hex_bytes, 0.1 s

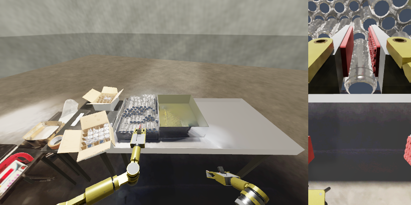R 419 839 316, 0 84 54, 100 0 -1, 83. L -104 646 575, 1 17 98, 100 0 -1, 16. Base. Camera 760, 0 58 81, 100 0 0

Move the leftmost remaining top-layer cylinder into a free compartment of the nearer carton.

8008008008008008000007FB8007FE800800800C28800800800
